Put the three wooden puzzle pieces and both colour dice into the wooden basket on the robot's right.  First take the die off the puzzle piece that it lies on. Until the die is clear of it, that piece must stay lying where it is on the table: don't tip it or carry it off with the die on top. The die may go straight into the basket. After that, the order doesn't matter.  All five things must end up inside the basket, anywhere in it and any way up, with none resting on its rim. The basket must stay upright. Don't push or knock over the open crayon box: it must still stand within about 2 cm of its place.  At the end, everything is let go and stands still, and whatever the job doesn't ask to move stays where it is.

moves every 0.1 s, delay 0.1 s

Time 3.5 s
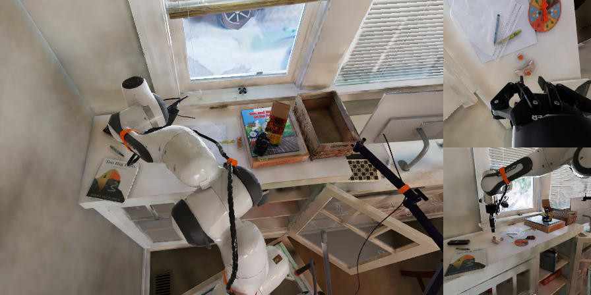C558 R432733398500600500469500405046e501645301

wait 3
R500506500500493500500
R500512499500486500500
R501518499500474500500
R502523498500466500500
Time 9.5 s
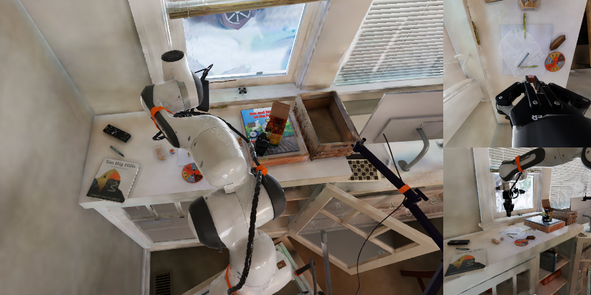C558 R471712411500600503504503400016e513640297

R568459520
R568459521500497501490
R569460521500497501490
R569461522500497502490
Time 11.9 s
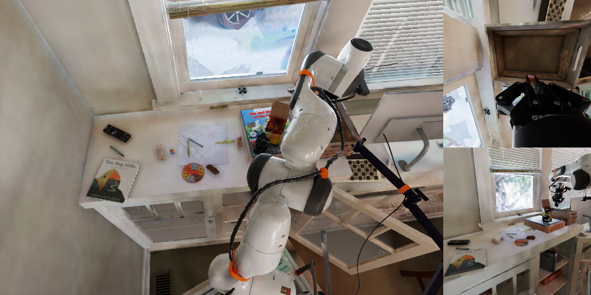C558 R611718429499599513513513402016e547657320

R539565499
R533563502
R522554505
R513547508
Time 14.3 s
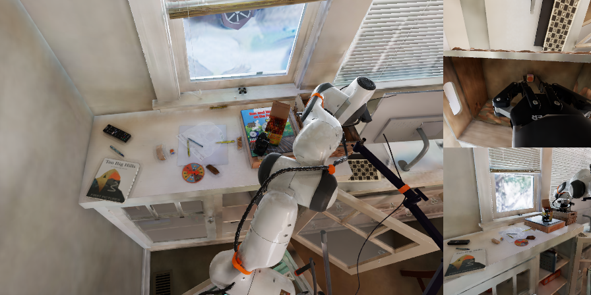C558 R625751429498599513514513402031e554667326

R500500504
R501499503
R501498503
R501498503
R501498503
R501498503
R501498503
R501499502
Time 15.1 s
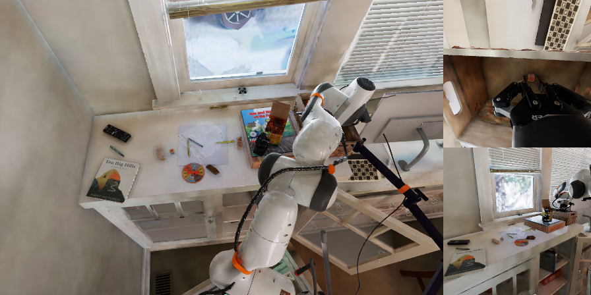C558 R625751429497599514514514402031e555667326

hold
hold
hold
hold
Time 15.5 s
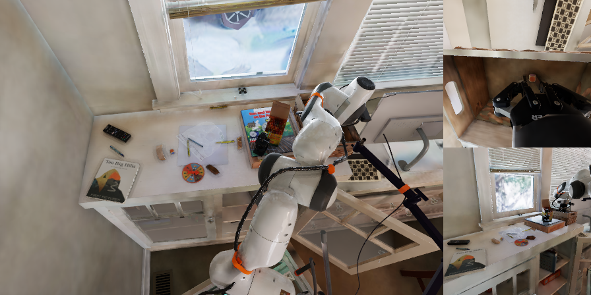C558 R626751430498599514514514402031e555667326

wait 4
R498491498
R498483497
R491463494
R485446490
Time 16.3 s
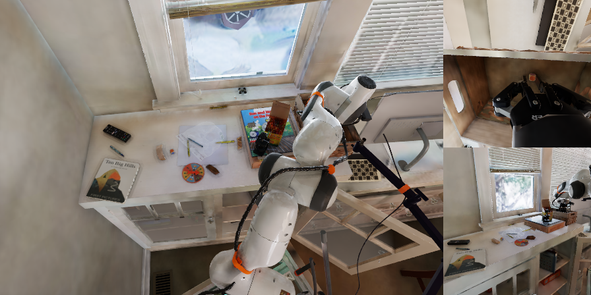C558 R625748430497599514515514402031e554666325

R474429486
R465419483
R456418480
R452421479498502498500
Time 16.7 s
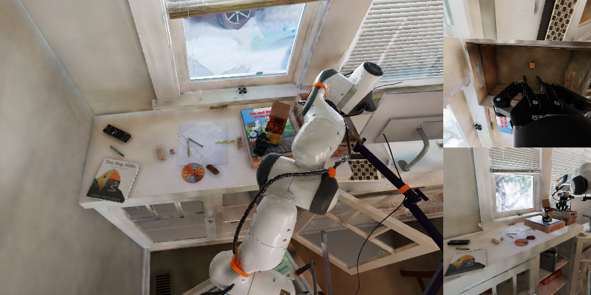C558 R618726429495599515516516403031e551660321

R448428477497501498500
R445433476497501498500
R442439475496500498500
R440442475496498498500
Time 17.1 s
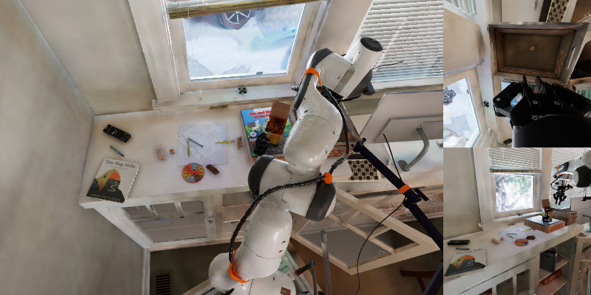C558 R602703425495599515518515403031e544651313

R435447475496497498500
R433451476496496497500
R428459477496495497500
R424467478495494496500
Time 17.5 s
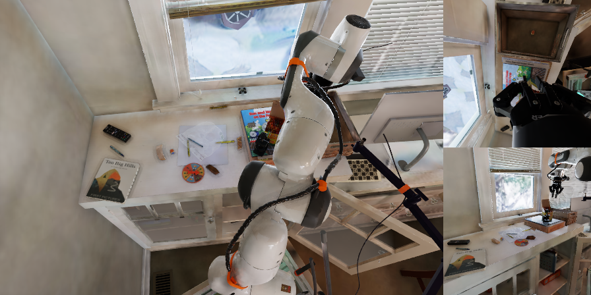C558 R582686420495599512525512404031e537645307

R420481478495494496505
R418493478495494496505
R418508477495494496506
R419518477495493497500
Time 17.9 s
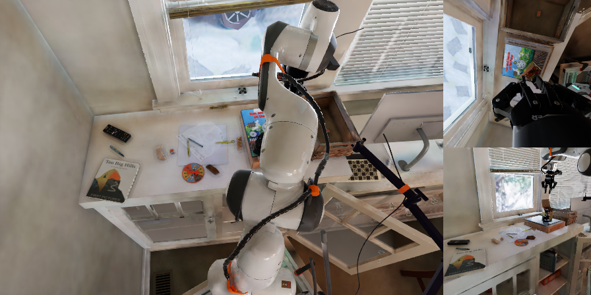C558 R556679417495600507535508407036e531641301

R422529477496493496505
R425537478497494496500
R428543480498495496505
R429547482499495496500
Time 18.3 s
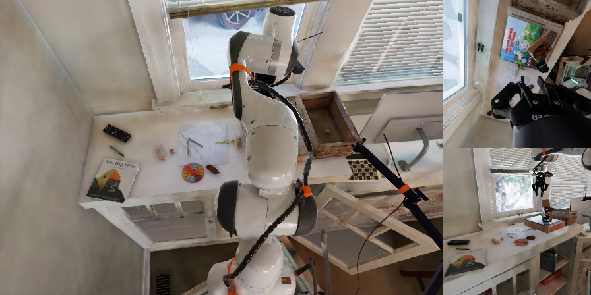C558 R531687413495600501544503410041e526639296

R431548483500496495500
R431548483501497495500
R432547483502498496500
R432546484502499496500
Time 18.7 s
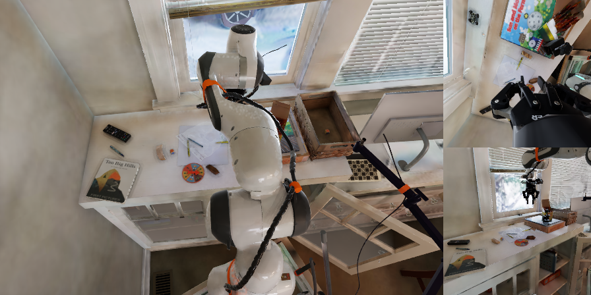C558 R507701410496600497549500413043e522638293

R433546484503500496500
R433545485503501496500
R433546487504502496500
R433547489504502496500
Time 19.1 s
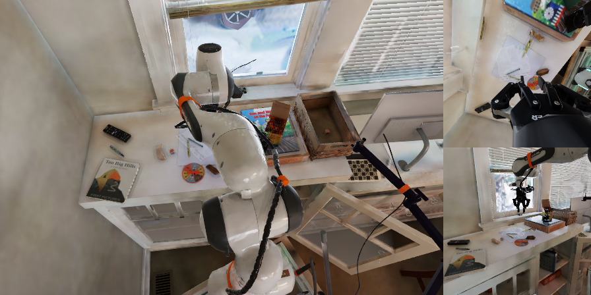C558 R485714405497600496550499414043e518638293

R433548491504502497500
R433549492503502497500
R438546494503502497500
R443544495504502497500
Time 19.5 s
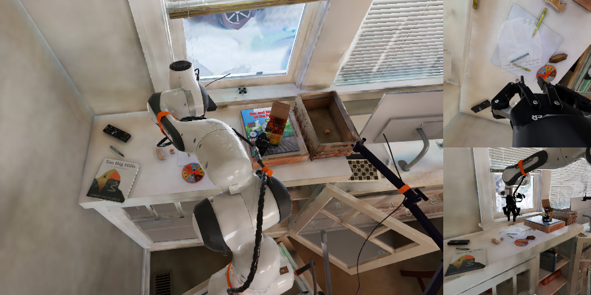C558 R463727402497600496550498413043e513640296

R453537497504502497500
R461532498504502497500
R474523500504501497500
R482517502504501497500
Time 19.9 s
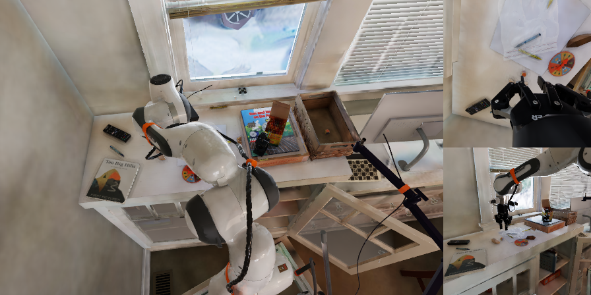C558 R449737400498600496550498413043e509642300

R490509504504501498500
R495505504504501498500
R497502504505501498500
R497501503505501498500
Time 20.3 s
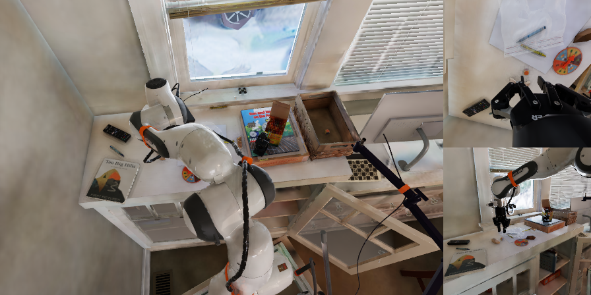C558 R447739400498600496550497413043e508643302

R498501503504501498500
R498501502504501498500
R498501502504501498500
R498501502504501498500
R498501502504501498500
R498502502504501498500
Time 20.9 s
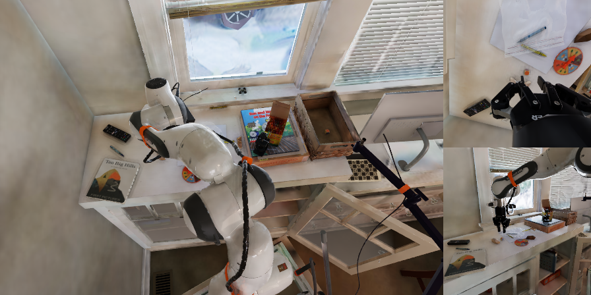C558 R447739400498600497549498413043e508643302

R498502501503501498500
R499502499
R500502499
R501502499
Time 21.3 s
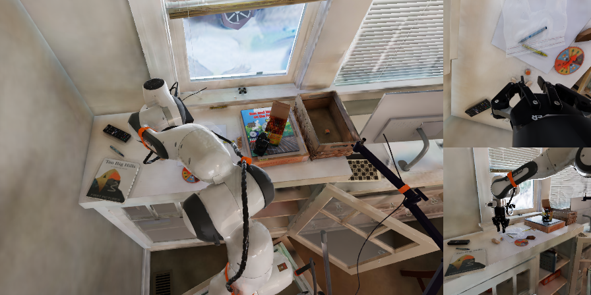C558 R447739401499600498549499413043e507643302

R501502499
R501513500502503499500
R500523500502505499500
R501533499501505499500
R501539498501505499500
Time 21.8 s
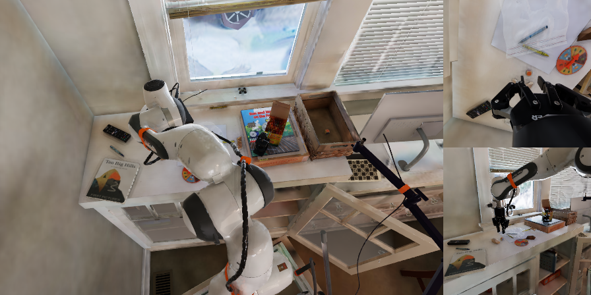C558 R446743401499600499546500411043e507644303

R502534497501503499500
R502527497
R503516497
R503508497
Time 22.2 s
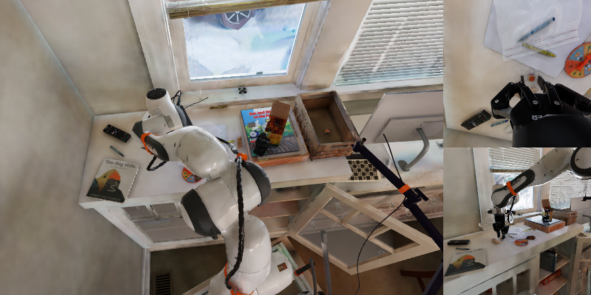C558 R446752401499600498544499410043e506646305

R503503497
R503502497
R503502497
R503502496
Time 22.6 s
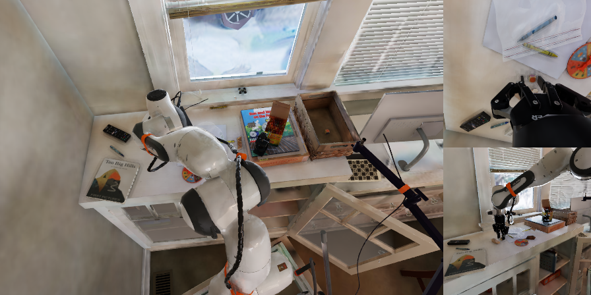C558 R446752401499600499543500410043e506646306

R503501496
R503499497
R503497498
R503497498
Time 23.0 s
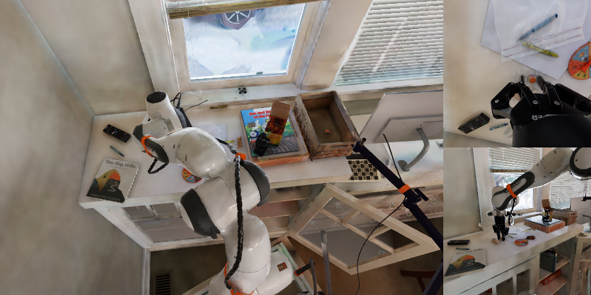C558 R446754401499600499543500410043e506646306

R503497498501500500495
R503497498500500500495
R503497498500500500494
R503497497
R503498497
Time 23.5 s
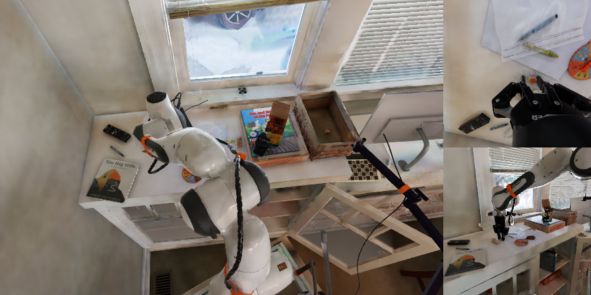C558 R446754401499600500543500410035e506646306

R503498497
R503498497
R503498498
R502498498500500500494
R502498498500500500494
R502498498500500500467
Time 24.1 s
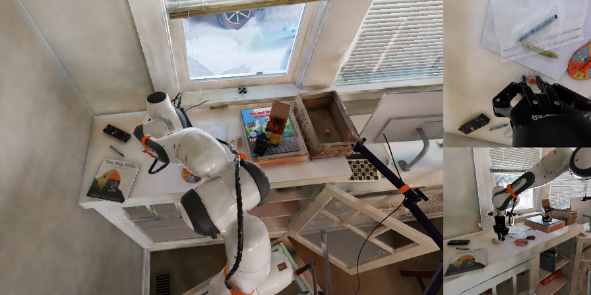C558 R446754401499600499543500410029e506646305

R501498498500500500471
R501498498500500500474
R501498498500500500484
R501499498500500500484
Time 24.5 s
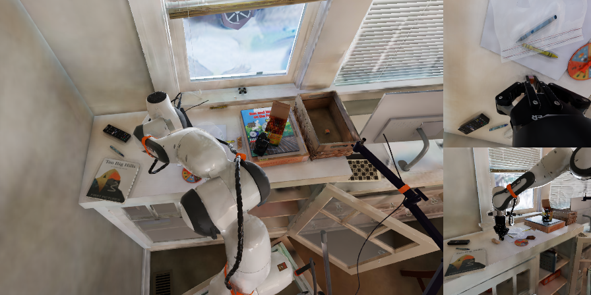C558 R446754401499600499543500410016e506646305

R501499498500500500484
hold
hold
hold
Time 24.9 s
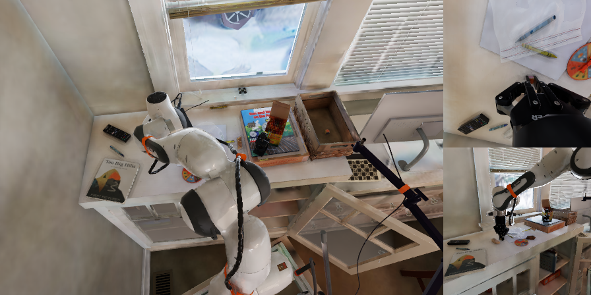C558 R447753400500600499543500410016e506645305

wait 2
R501491500
R502483500
R512465498
R522450496
R540441492
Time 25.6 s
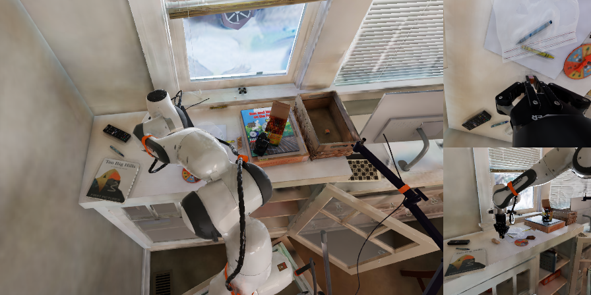C558 R449747401500600501542501409016e508643301

R553437490
R564442487
R570449484497499501490
R573457481497499501490
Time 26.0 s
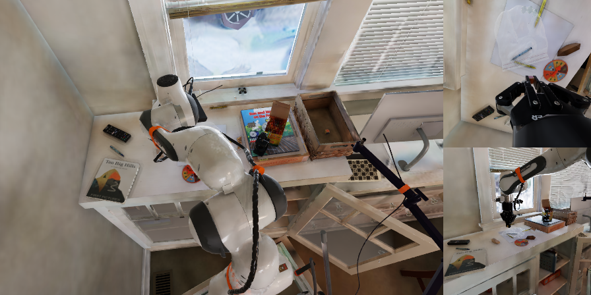C558 R466728401501600502541502409016e514638292

R574462480497500502490
R574465480497501502490
R574467480497502502490
R574469480497502502490
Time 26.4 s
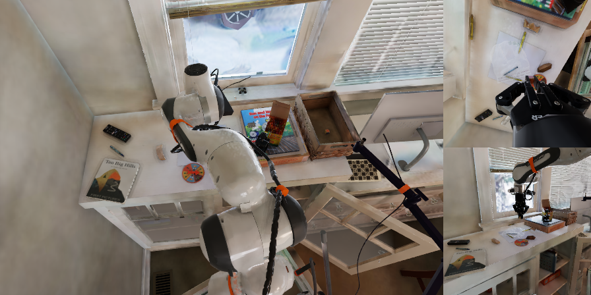C558 R491716398501600502538502408016e520635281

R574471481497503502490
R574473483498504502490
R575474484498505502490
R576475485498505501490
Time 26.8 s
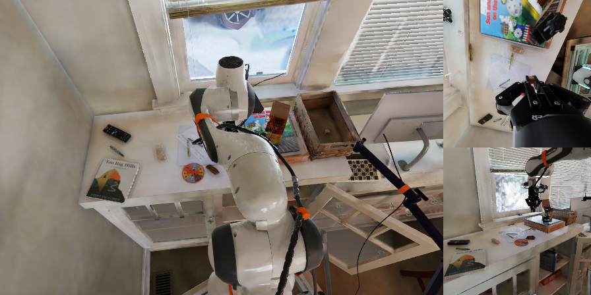C558 R515708394500600502532502405016e525634274

R577475487498505501490
R578476490497505500490
R579477493497505500490
R581479498497505499490
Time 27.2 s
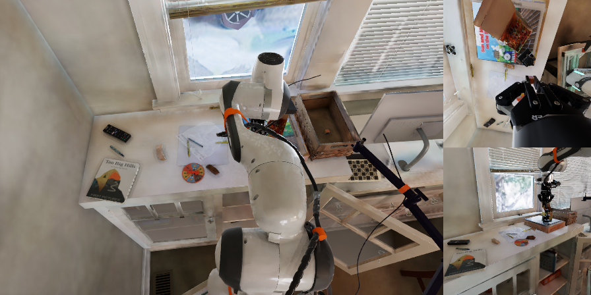C558 R539702391498600502524503403016e528634270

R582482502497505499490
R584488508497504499490
R584494513496504499490
R584503520496503499490
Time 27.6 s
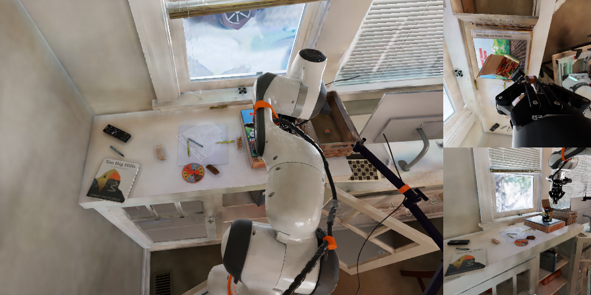C558 R565698390499600504517504401016e531634274

R582510525496502499490
R578519532496501500490
R575526538497500501490
R572534545497499501490
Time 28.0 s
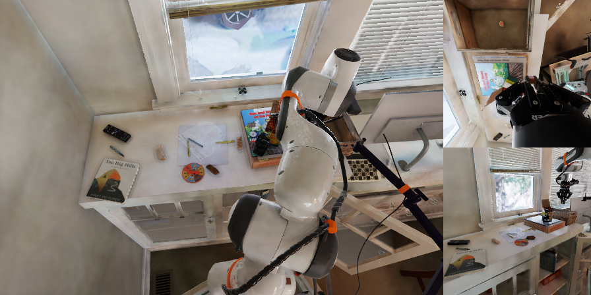C558 R589702393500600502512502401016e534637286

R571541549498498500490
R568548552498497500490
R565553552499497500490
R560559551499497500490
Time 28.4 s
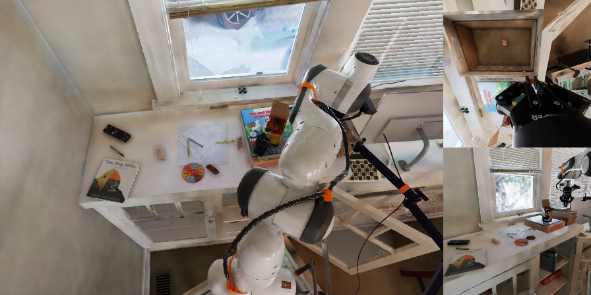C558 R608715403499600501511501401016e540645304

R556563550499497500490
R546564545499496500490
R538563542500496501490
R526557534500496501490
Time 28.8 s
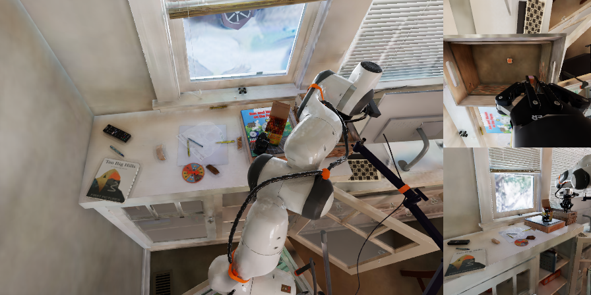C558 R622733413501600499511499401016e546656319

R519550528501497502490
R511537521501497502490
R506527517502497503490
R503519514502497503490
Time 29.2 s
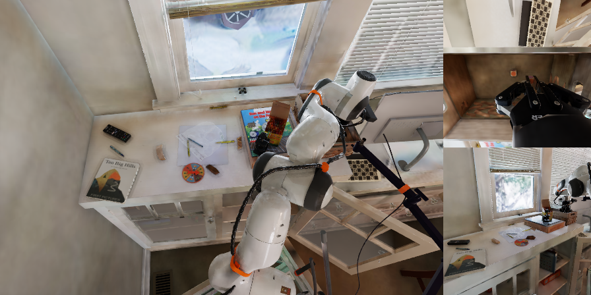C558 R627745417502600498511498401016e550664325

R501516512502497503490
R501514511502497503490
R500515511502497503490
R500515510502497503490
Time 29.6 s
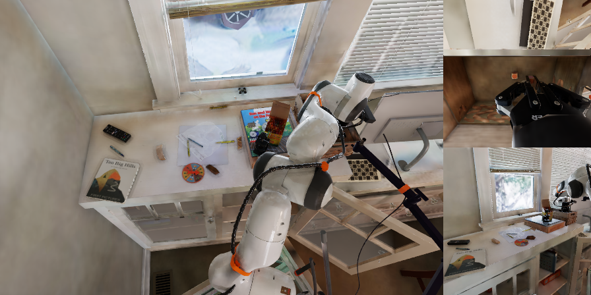C558 R627747418502600498512498401017e551665326

R500515509502497503490
R499514509502497504515
R499513508502497504515
R499512508502497504515
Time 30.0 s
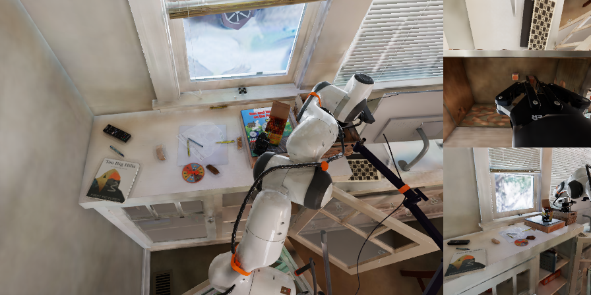C558 R627749418502600498512498401025e551665326

R499510508502497503506
R498510508502498503500
R498510508502498503500
R498510507501498504500
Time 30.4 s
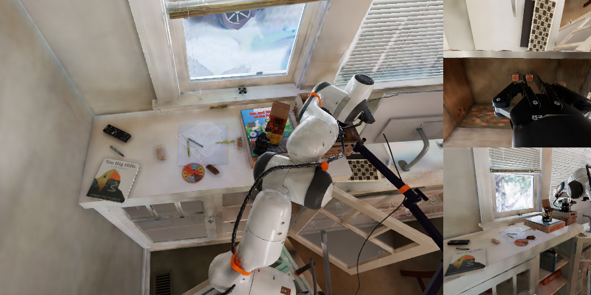C558 R627749418502600499512499401031e551666326

R497510507501498504500
R497510507501498504500
R497510507501498504500
R497510507501498504500
R497510507501498504500
R499509506501498503500
R501505504
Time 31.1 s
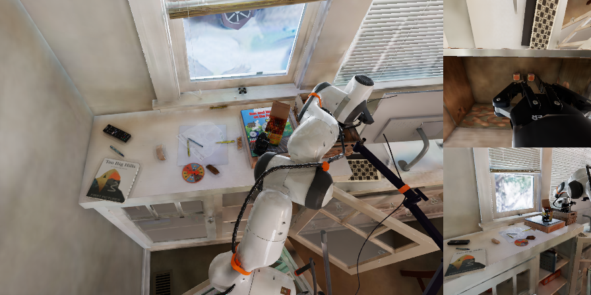C558 R626751419500600500513500401031e552666327

R501502503
R500499502
R500498502
R500498502
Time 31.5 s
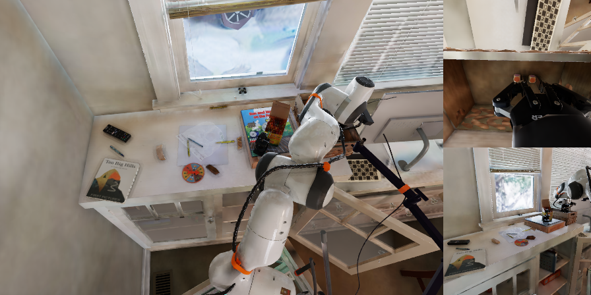C558 R627751420500600500513500401031e553667327

R500499502
R499499501
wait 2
R498491501
R497482501
R490462499
R482445497
R471429493
R462420491
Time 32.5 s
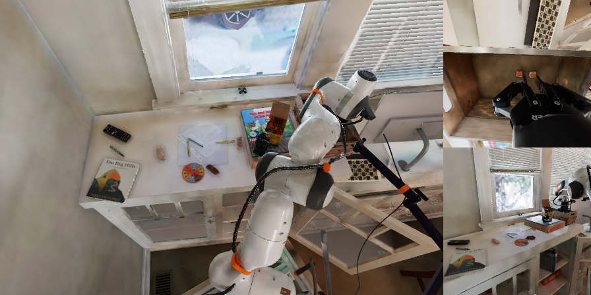C558 R624740421499600502515502401031e551664325

R453418488
R448420487497502499500
R444426485497505499500
R443430484497508499500
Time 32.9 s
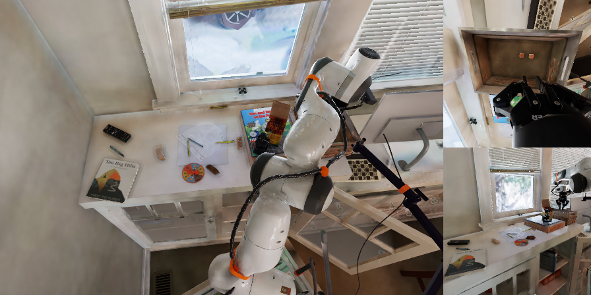C558 R610715421498600503515503401031e546657320

R441435483497514499500
R439438483497518499500
R436442483497522498500
R433446482497526498500
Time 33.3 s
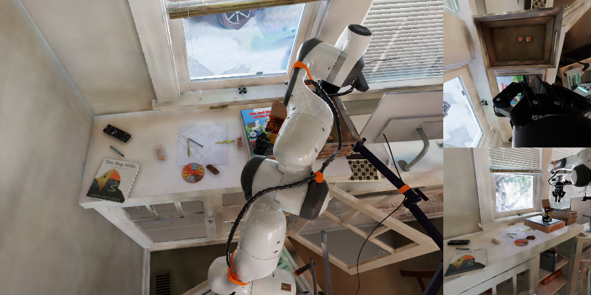C558 R592696419497600503501503400031e539650313

R428454482497529498500
R425460481497532499500
R422473480497534499506
R420484478497536499506
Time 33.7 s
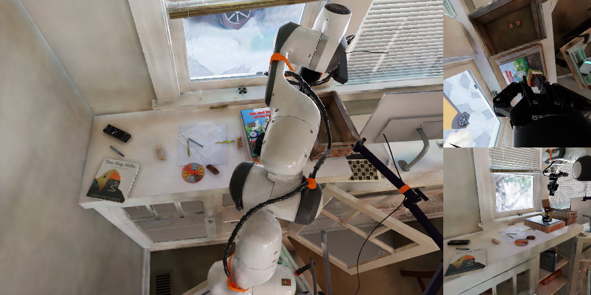C558 R569681417498600503473502404033e532645307

R419499476496537499508
R418510475497537499500
R420521475497537499507
R423528477499536498500
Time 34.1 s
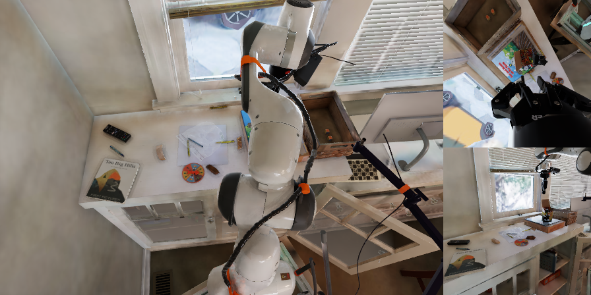C558 R542681413498600501440499420042e527640300

R426536478499535498507
R429541479500533497500
R430545480500530497508
R431546481500528497500
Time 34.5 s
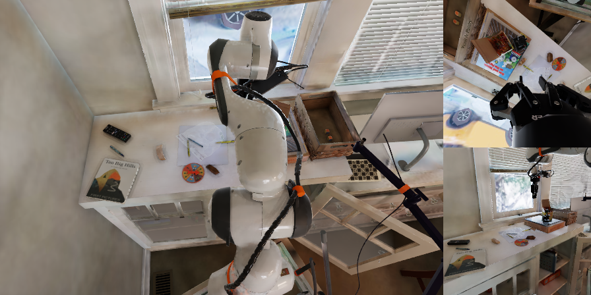C558 R517690410498600499418498443050e523638293

R432545482501524497505
R433544483501521497500
R434543483501515497500
R435542484502511497500
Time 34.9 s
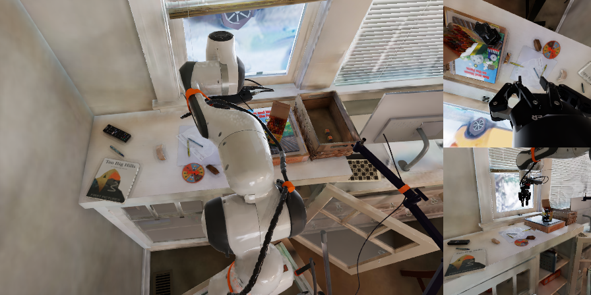C558 R493703407497600499408497461054e519637291

R435542486502507497500
R435543488502504497500
R434545490501503496500
R433546492501502496500
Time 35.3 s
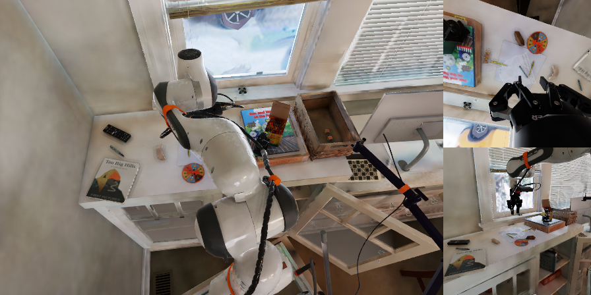C558 R470715403497600499406497465054e515638292

R433546494501502496500
R434546495502502496500
R439542497502502497500
R444538499502502497500
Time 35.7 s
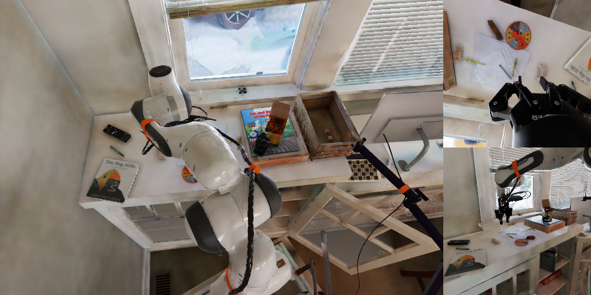C558 R448728399497600499406497465054e508641297

R454531501502502497500
R462526503502502496500
R474520505502502496500
R483515505502502497500
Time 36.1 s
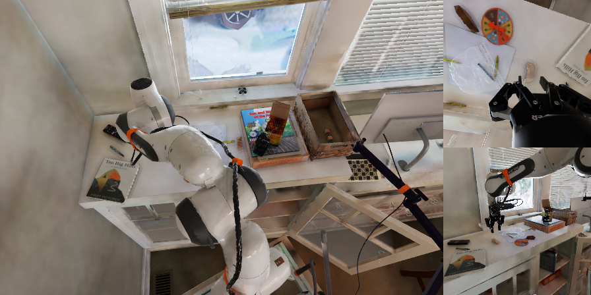C558 R434737398498600498406497465054e503645301

R492509505503502497500
R498505505503501497500
R500502504503501497500
R501501503502501497500
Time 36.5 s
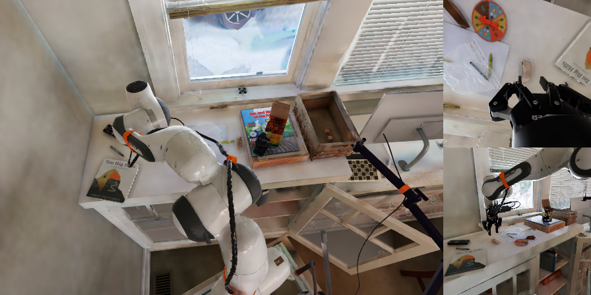C558 R432739399498600498406497466054e501646303

R501501502502501497500
R501501502502501497500
R502502501502501497500
R502502501502501497500
R502502501502501497500
R502502501502501497500
R502502501502501497500
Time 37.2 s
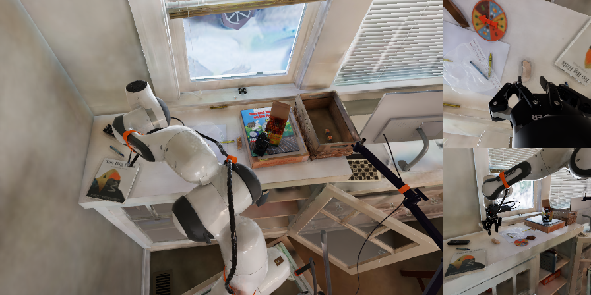C558 R432739399498600499406498466054e501646303

R501502501502501497500
R501502501
R501502501
R502501501
